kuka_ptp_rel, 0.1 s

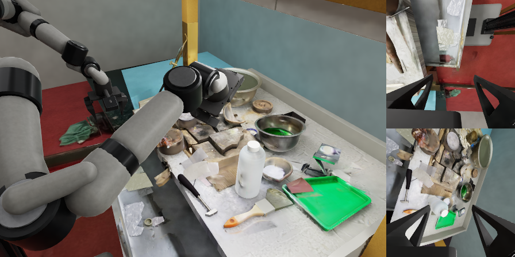R joints -14 70 10 -127 -1 -2 -72, 507 -227 474, 46 40 -80, 75 31 59, 90. L joints -55 72 -75 -141 -7 58 -57, 303 173 289, 0 -1 -100, -100 2 0, 89. Camera 149 -741 839, 39 72 -57, 88 -48 0

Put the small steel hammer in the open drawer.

R: PTP_REL {A1 -2.72, A2 -0.08, A3 -5.07, A4 0.37, A5 -0.69, A6 3.31, A7 -0.11}
R: GRIP(88.9)
L: GRIP(89.6)
